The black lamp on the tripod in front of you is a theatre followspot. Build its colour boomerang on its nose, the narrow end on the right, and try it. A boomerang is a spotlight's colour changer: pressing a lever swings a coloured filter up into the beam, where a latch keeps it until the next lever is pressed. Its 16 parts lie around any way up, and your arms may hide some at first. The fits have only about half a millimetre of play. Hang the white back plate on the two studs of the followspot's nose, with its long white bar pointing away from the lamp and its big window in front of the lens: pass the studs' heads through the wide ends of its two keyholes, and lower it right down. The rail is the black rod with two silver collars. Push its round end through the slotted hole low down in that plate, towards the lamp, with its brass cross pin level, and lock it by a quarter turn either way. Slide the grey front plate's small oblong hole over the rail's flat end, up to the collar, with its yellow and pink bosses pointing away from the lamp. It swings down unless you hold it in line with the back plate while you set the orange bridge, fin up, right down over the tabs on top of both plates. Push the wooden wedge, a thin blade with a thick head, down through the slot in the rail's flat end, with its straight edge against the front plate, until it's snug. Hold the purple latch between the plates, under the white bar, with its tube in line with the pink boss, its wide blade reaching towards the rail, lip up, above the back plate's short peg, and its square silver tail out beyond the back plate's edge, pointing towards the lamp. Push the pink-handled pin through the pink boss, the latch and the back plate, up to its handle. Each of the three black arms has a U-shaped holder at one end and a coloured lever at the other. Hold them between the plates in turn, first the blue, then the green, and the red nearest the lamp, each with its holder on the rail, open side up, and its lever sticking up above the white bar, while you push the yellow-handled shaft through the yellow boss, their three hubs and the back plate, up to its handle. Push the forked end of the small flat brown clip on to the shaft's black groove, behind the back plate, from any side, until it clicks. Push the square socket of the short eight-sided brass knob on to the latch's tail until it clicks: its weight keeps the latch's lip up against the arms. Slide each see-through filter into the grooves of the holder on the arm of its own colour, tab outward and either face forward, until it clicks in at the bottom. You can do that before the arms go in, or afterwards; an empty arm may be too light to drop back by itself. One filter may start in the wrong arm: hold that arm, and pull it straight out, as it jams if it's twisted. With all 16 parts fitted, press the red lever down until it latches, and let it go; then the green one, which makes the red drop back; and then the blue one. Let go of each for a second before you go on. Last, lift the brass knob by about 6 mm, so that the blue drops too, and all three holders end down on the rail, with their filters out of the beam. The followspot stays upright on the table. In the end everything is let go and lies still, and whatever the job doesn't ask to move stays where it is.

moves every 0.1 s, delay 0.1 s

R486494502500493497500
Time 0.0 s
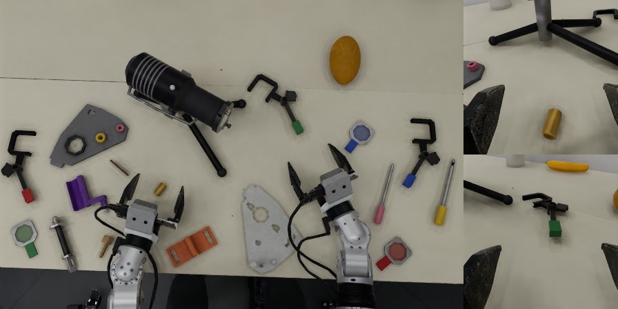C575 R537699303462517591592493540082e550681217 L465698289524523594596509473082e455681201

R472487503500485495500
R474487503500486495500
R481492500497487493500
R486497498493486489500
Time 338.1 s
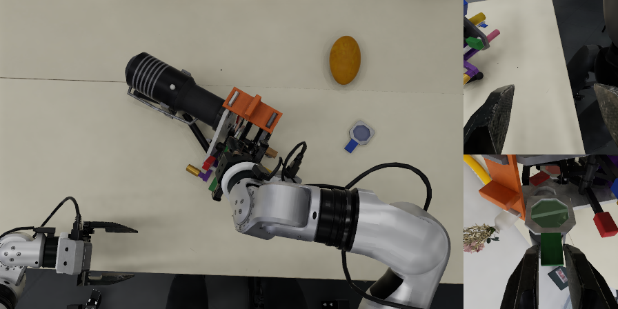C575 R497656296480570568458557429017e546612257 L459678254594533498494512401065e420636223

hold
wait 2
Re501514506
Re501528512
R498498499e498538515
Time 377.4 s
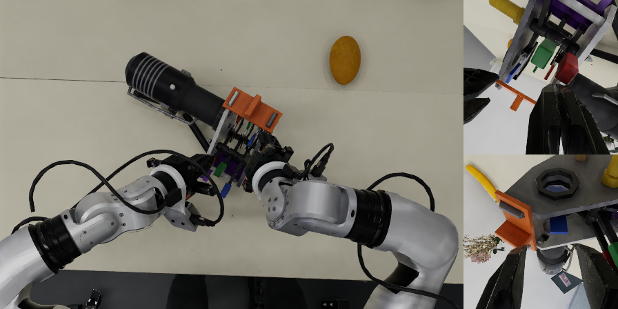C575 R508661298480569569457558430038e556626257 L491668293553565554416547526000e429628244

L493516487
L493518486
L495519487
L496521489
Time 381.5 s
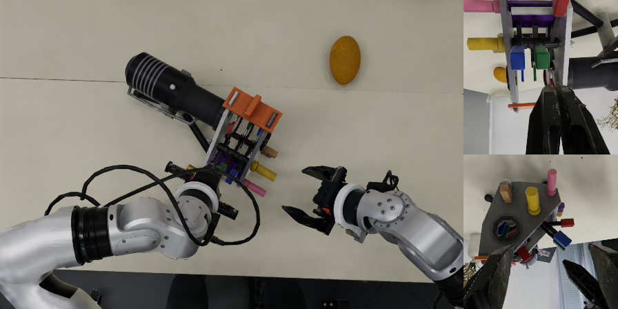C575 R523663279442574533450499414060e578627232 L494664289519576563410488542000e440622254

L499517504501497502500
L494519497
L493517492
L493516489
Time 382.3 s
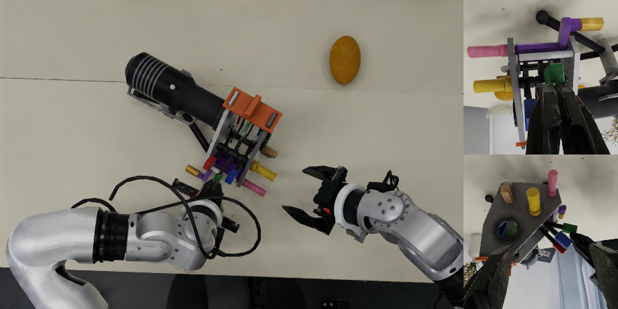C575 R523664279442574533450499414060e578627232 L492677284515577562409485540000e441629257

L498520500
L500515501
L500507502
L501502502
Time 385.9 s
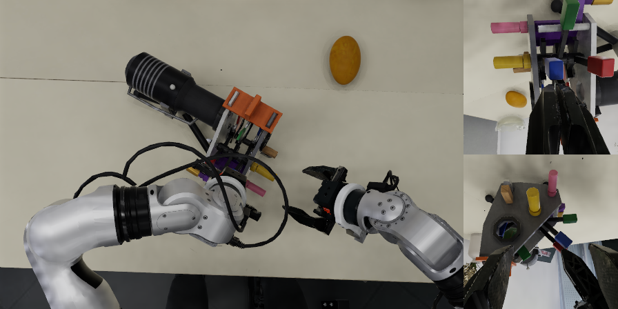C575 R523664279442575533449499414060e578627232 L500669286512587548412487545000e450620260

L493518489
L493519490
L494520492
L495522494
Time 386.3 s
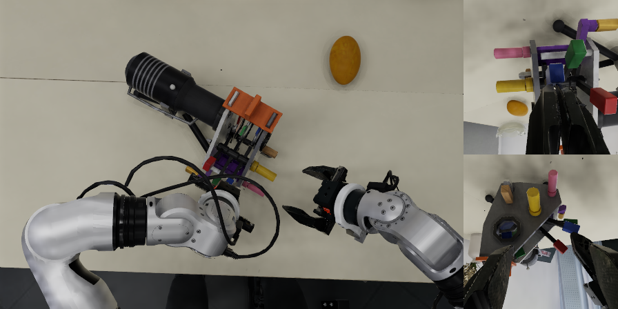C575 R523664279442575533449499414060e578627232 L498674282512587548412487545000e448623260

L496522498
L497521500
L499515501
L500508501
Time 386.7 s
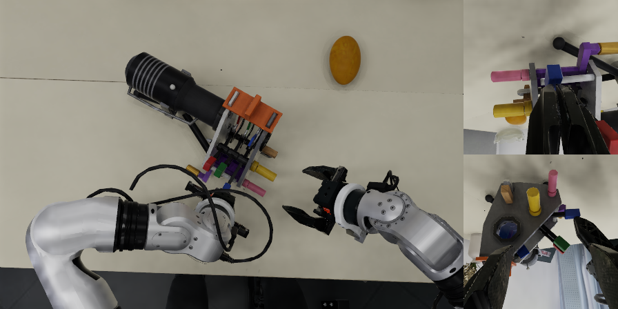C575 R523664279442575533449499414060e578627232 L496683281511587548411487544000e447628260

L501503501
L501502501
hold
L498491496
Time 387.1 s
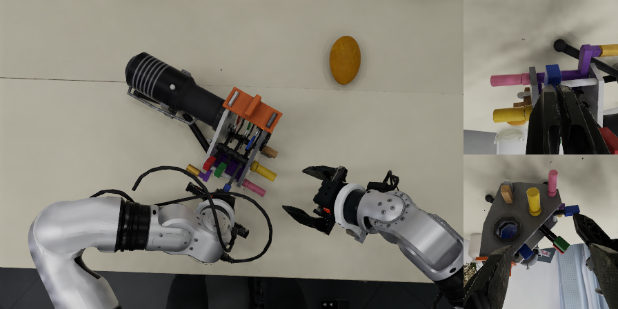C575 R523664279442575533449499414060e578627232 L496684281511586549411486544000e447629260

L495480492
L496481492
L499491494
L501499497
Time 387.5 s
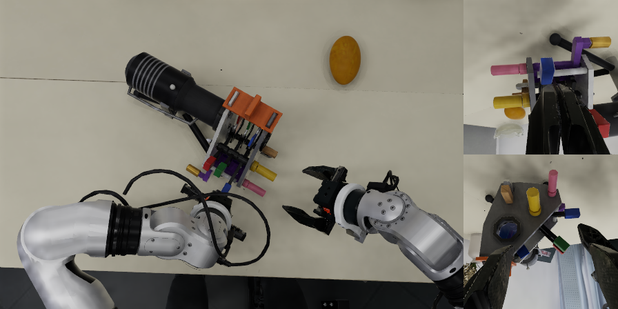C575 R523664279442575533449499414060e578627232 L494679279512586550411486544000e445626259

hold
hold
hold
hold
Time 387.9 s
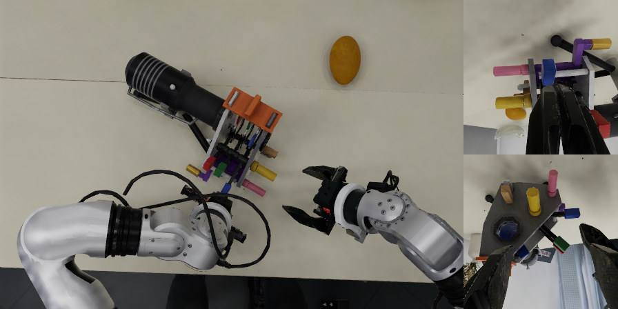C575 R523664279442575533449499414060e578627232 L495679279512586549411487544000e445626259

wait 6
L503500501497499493500
L507499501494498486500
L501490500492496480536
L494482499493494479536
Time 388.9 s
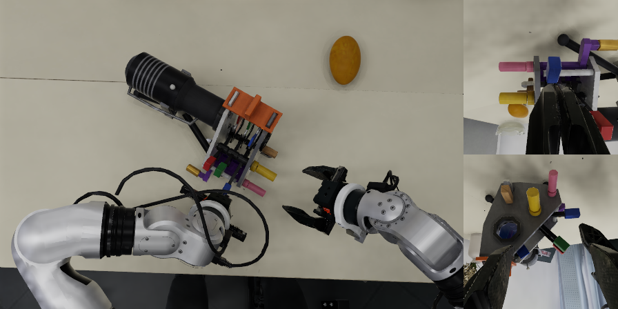C575 R523664279442575533449499414060e578627232 L496678279519587546410497544004e442626257

L483478494493493479527
L480481488493494479507
L480492487491495480500
L485501488489496481500
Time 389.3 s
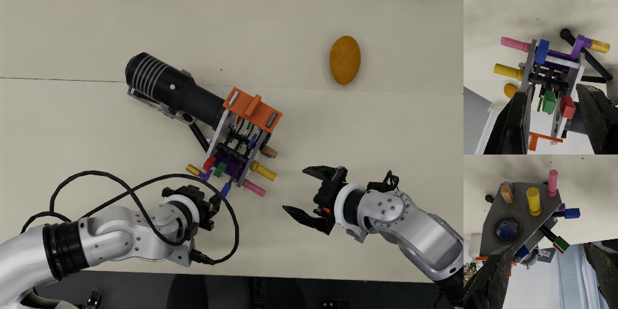C575 R523664279442575533449499414060e578627232 L489671278536583542408522533035e431624246

L491510492488497481500
L492513498488495481500
L494517502489495481500
L494517506490494481500
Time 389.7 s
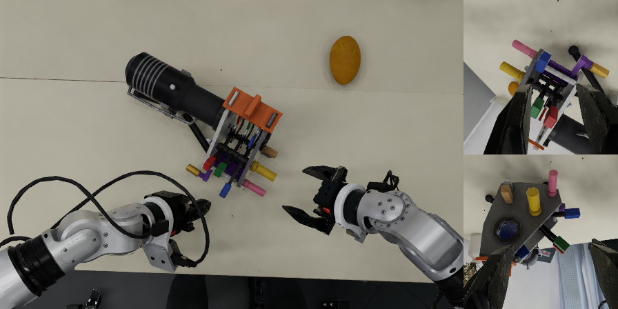C575 R523664279442575533449499414060e578627232 L486673276553579531415547524035e425626237

L494518509491493480500
L493519511492493480500
L492519512493492480500
L492519513494492481500
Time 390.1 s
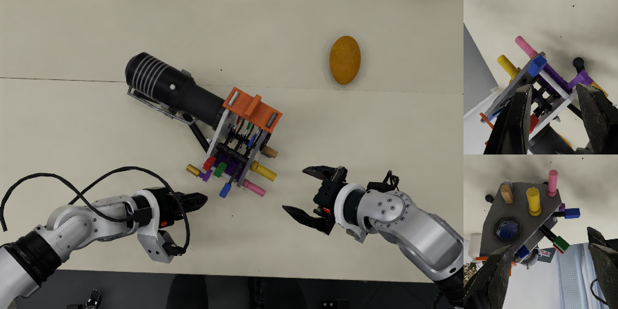C575 R523664279442575533449499414060e578627232 L485679278569568527428569511035e425629237

L490519513495491481500
L490519514496490480500
L487518514497489480500
L487516514499489481500
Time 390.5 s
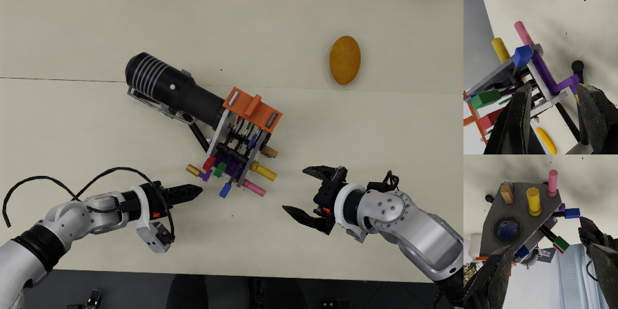C575 R523664279442575533449499414060e578627232 L483685282581551529447585499035e425635239

L489510510500492488500
L490509509500492490500
L490508508500492490500
L490510507500492489500
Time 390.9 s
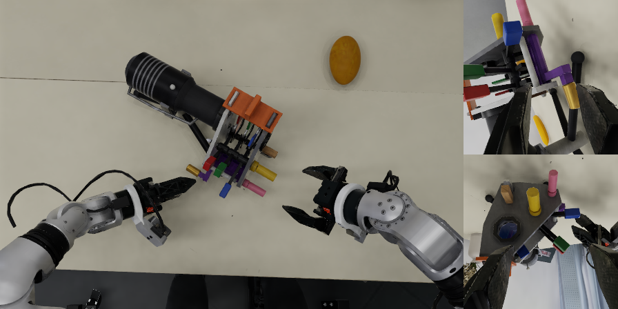C575 R523664279442574533449499414060e578627232 L481689286585538536462592494035e426640241

L491506506500494493500
L492505506500494494500
L493504506500494493500
L493506506500493492500
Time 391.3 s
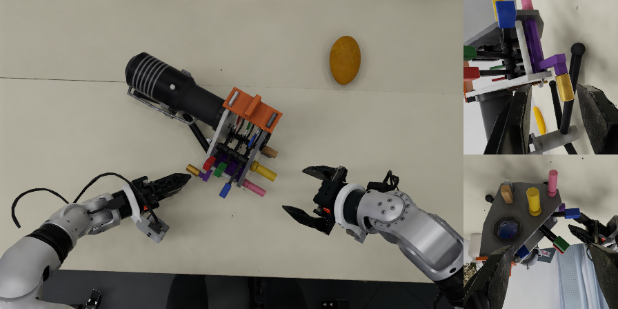C575 R523664279442574533449499414060e578627232 L479691289586529542472596492035e427644242

L492505506501493492500
L492504506501493493500
L493503504500495496500
L495501503500497498500
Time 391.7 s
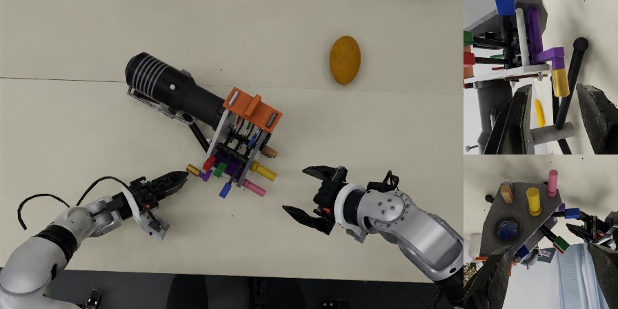C575 R523664279442574533449499414060e578627232 L478692290586521547481598491035e428647242

L496501501
L497501499
L497501499
L498501499
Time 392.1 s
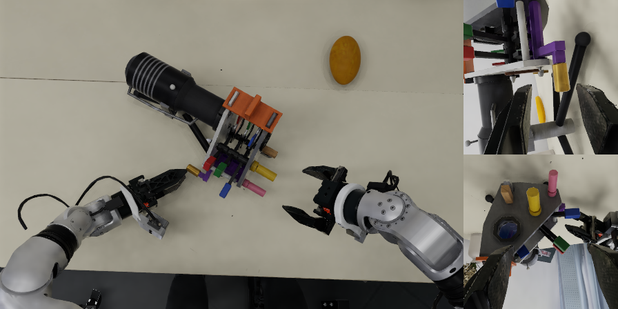C575 R523664279442574533449499414060e578627232 L477692291585520548482598491035e428648243

L497501499
L498501499
L498501500
hold
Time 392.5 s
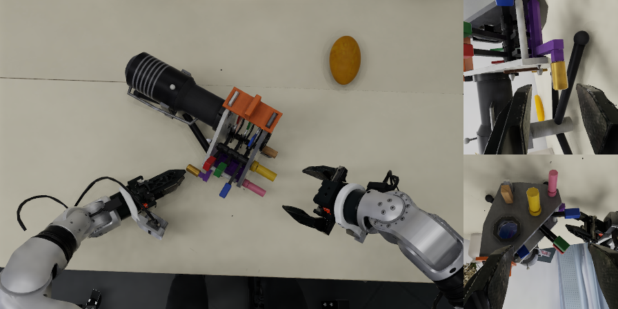C575 R523664279442574533449499414060e578627232 L477692291585520549482598490035e428648242

hold
L507502503
L513503507
L517504511
L518503514
L512498511
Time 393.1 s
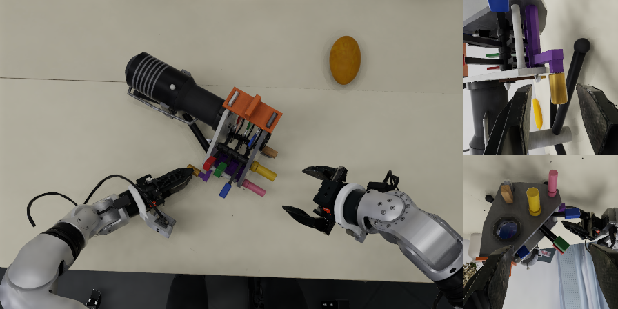C575 R523664279442574533449499414060e578627232 L481694292585521548483598489035e430650244

L506495508
L502491504
L502490503
L501489502
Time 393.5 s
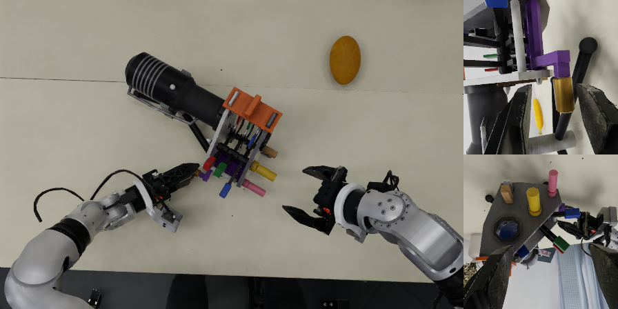C575 R523664279442574533449499414060e578627232 L483693294585521549482598489035e431650245

L502490502
L502491503
L502493503
L502494503
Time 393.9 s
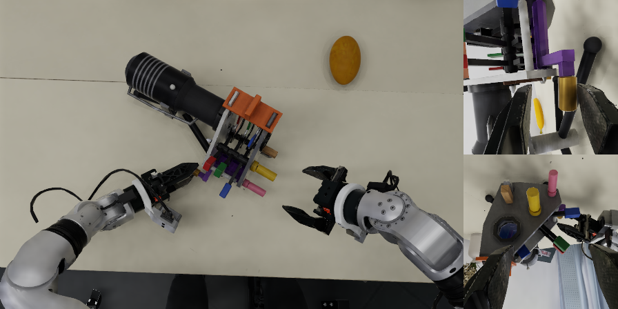C575 R523664279442574533449499414060e578627232 L483692294585522549481598489035e430649245

L502494503
L502494503
L502495503
L502496503
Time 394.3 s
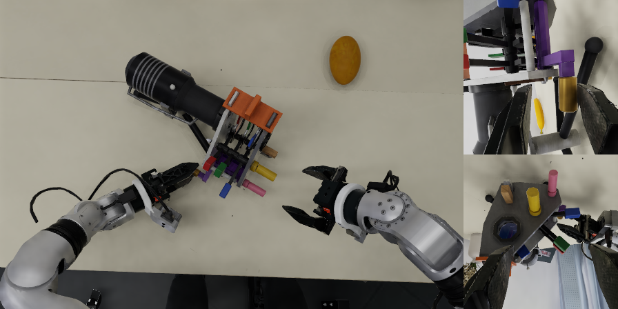C575 R523664279442574533449499414060e578627232 L483691294585521549482598489035e430648245

L500498502
L500502501
L501505501
L500508501
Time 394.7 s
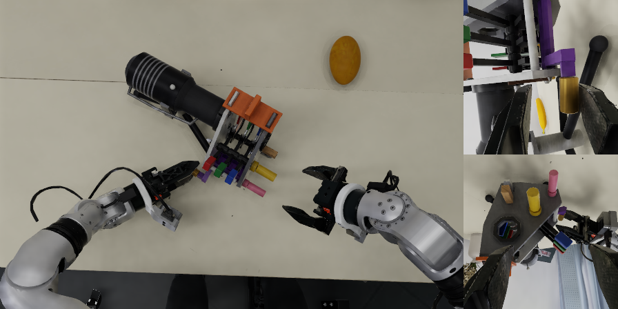C575 R523664279442574533449499414060e578627232 L483691295585521549482598490035e430649245

L500511499
L494510494
L489508490
L484505486
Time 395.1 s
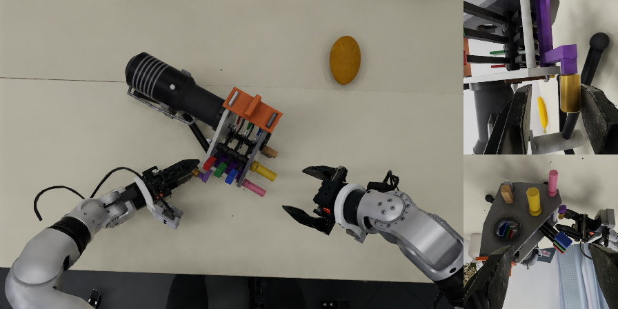C575 R523664279442574533449499414060e578627232 L483692296585518550484598491035e431650245

L483503485
L486503485498502502500
L492504488498502501500
L493505489498502501500
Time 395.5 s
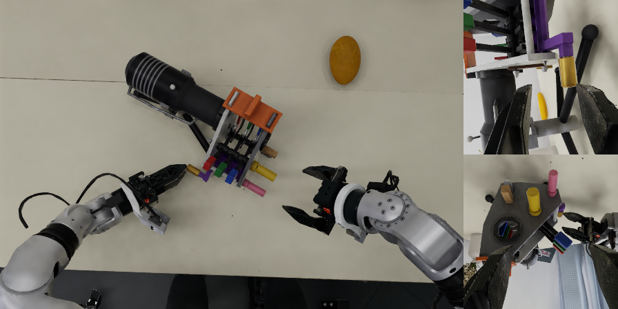C575 R523664279442574533449499414060e578627232 L477691293584519550483598492035e428648243

L493505489
L491505490498501502500
L492505490497501502500
L492505489497501501500
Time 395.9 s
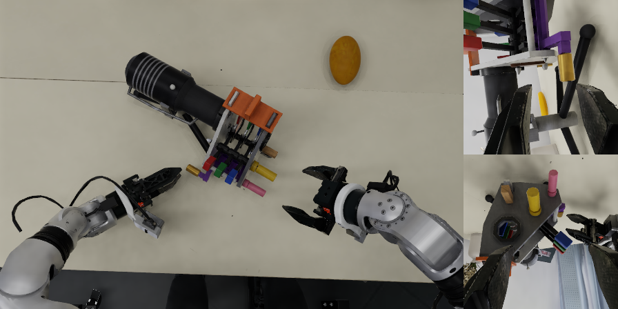C575 R523664279442574533449499414060e578627232 L475690292585519550483598492035e427647242

L492505489
L494506490
L496506492
L498507494
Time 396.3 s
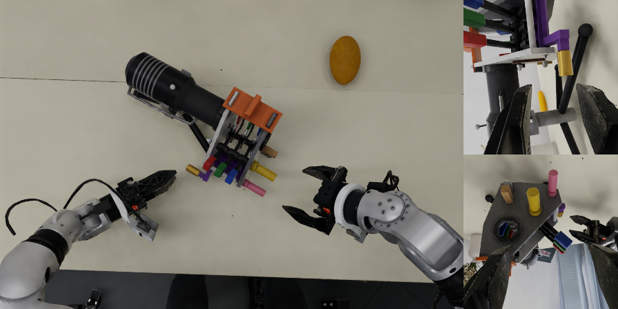C575 R523664279442574533449499414060e578627232 L473690291585518550484598492035e427646241

L498507494
L498507494
L499507494
L498505496
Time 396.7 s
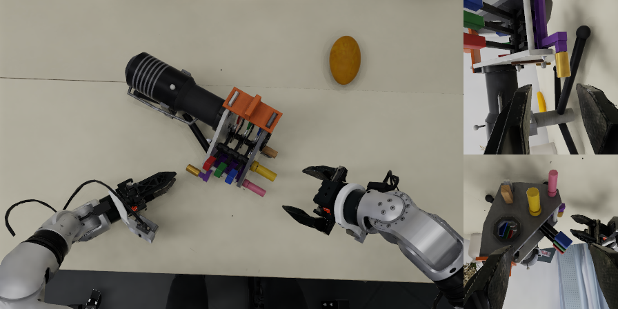C575 R523664279442574533449499414060e578627232 L473690290585519549483598491035e427646241

L499503498
L499502499
hold
hold
